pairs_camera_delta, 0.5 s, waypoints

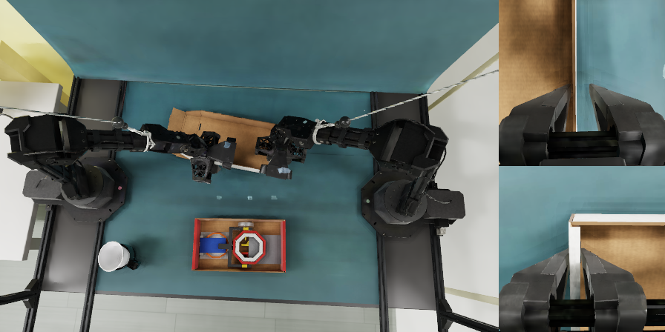R 92 -14 1037, -2 44 90, -98 -18 6, 8. L -97 -5 1026, 38 28 88, -18 96 -23, 18. Camera 1026, 0 -24 -97

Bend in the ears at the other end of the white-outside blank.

R: position x=+0 y=+1 z=+4 rotation rx=+0.0 ry=-0.2 rz=-0.5 grip=-8 | L: position x=-5 y=-16 z=-42 rotation rx=-0.2 ry=-1.2 rz=+0.2 grip=+17
